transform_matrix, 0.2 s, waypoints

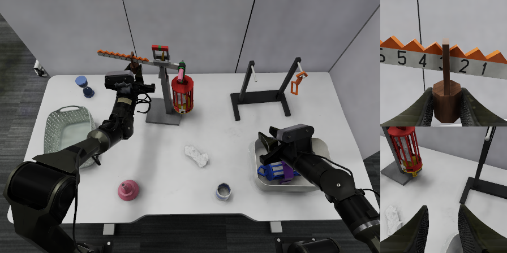R 291 -198 245, 78 41 -47, 46 -89 -1, 29. L 515 177 251, 99 -11 -9, -11 -99 -2, 25. Camera -1 11 857, 46 0 -89, -1 -100 0
right matrix: 0.420 0.456 0.785 0.291 0.204 -0.890 0.408 -0.198 0.884 -0.011 -0.467 0.245; gripper: 0.029
left matrix: 0.084 -0.108 0.991 0.515 -0.024 -0.994 -0.106 0.177 0.996 -0.015 -0.086 0.251; gripper: 0.025

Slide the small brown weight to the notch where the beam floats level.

right matrix: 0.422 0.460 0.781 0.291 0.211 -0.888 0.408 -0.197 0.882 -0.007 -0.472 0.245; gripper: 0.030
left matrix: 0.083 -0.106 0.991 0.513 -0.028 -0.994 -0.104 0.179 0.996 -0.019 -0.086 0.234; gripper: 0.000
